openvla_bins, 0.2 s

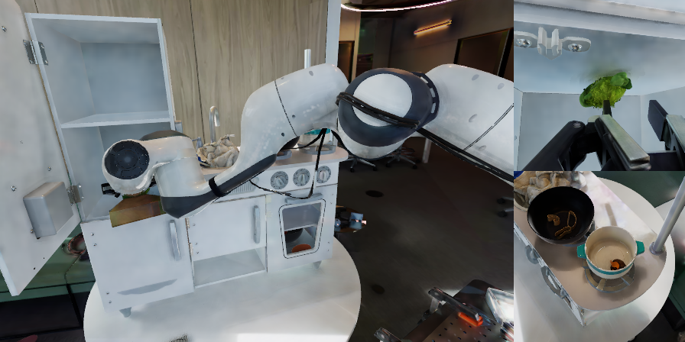R -363 52 730, -41 21 89, -87 18 -45, 41. Camera 453, -3 -95 -31

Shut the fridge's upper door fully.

129 127 126 128 128 128 119
